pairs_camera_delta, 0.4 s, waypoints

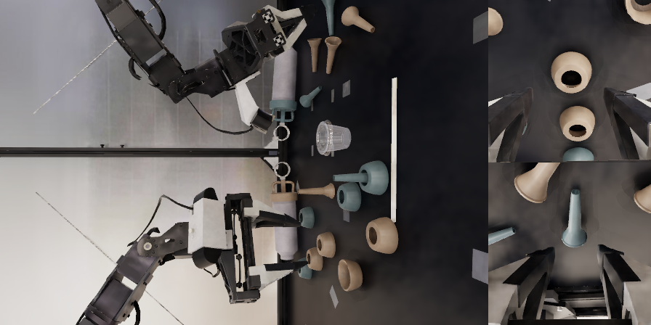R 88 -212 481, 87 -50 2, -13 -19 97, 32. L 78 120 493, 99 -1 14, 8 87 -48, 53. Camera 198, -99 0 -14

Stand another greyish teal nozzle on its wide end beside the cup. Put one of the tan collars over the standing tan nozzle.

R: position x=+30 y=+1 z=+4 rotation rx=+0.6 ry=-0.3 rz=+0.7 grip=+1 | L: position x=+37 y=+4 z=+6 rotation rx=-0.3 ry=+0.1 rz=+0.5 grip=+1
